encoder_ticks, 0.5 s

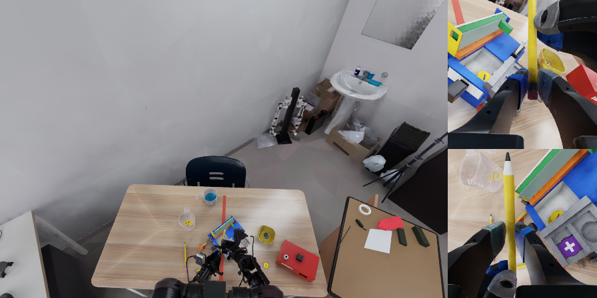R joints -2 22 -31 114 56 -29 -28, 278 -5 163, 60 52 -61, 9 -80 -59, 8. L joints 9 -28 50 89 -46 0 -32, 231 12 139, 85 -52 -11, -39 -75 54, 8. Camera -66 -15 1238, 67 3 -74, 5 -100 1
2023,2300,1699,3340,2681,1721,1734,8,2148,1726,2614,3058,1529,2046,1679,8

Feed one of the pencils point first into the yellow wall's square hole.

2023,2300,1699,3340,2680,1721,1734,31,2148,1726,2614,3058,1529,2046,1679,0
